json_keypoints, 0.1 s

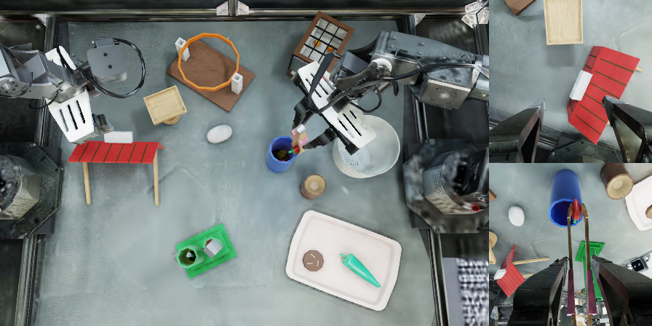R 58 -120 207, -19 30 -93, -82 -57 -2, 21. L 119 238 181, 10 -24 -97, -92 -38 0, 65. Camera -122 -7 845, 21 -2 -98, -1 -100 2
{"right": {"points": [80.7, -156.6, 319.5, 75.1, -108.4, 207.9, 41.0, -131.8, 207.1]}, "left": {"points": [107.0, 266.9, 297.3, 79.6, 221.9, 181.5, 157.7, 254.3, 181.3]}}

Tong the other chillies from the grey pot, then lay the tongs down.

{"right": {"points": [81.7, -137.6, 317.4, 67.9, -94.4, 205.8, 51.5, -105.7, 205.2]}, "left": {"points": [107.0, 266.7, 297.3, 79.3, 221.8, 181.4, 158.2, 254.5, 181.3]}}
